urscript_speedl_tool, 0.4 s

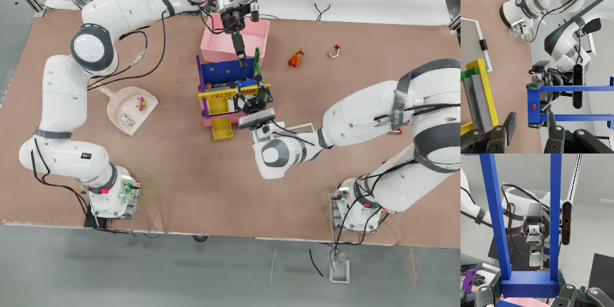R 67 747 526, -25 -24 94, 95 -26 19, 61. L 50 715 577, 26 48 -84, -13 -84 -53, 38. Camera 1090, 1 95 32, 100 -1 0

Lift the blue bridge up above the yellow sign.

speedl(in_tool([0.000, 0.000, 0.000, 0.00, 0.00, 0.00]), a=5) # right
rq_move(195) # right
speedl(in_tool([0.000, -0.001, 0.061, 0.01, 0.00, 0.00]), a=5) # left
rq_move(137) # left
